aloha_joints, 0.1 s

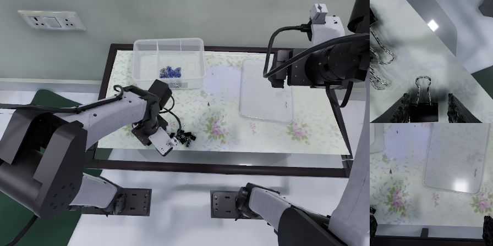R joints -14 77 98 -85 -7 -13, 271 -246 307, 45 2 -89, 0 -100 -2, 94. L joints -25 92 47 -47 -1 108, 214 105 15, -3 3 -100, -73 68 5, 35. Camera 6 -13 662, 38 1 -93, 3 -100 0
[-0.428, 1.609, 0.823, -0.827, -0.022, 1.878, 0.38, -0.249, 1.344, 1.705, -1.481, -0.119, -0.227, 1.00]

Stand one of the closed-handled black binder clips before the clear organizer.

[-0.577, 1.564, 0.772, -0.750, -0.249, 1.684, 0.38, -0.249, 1.344, 1.705, -1.481, -0.119, -0.227, 1.00]
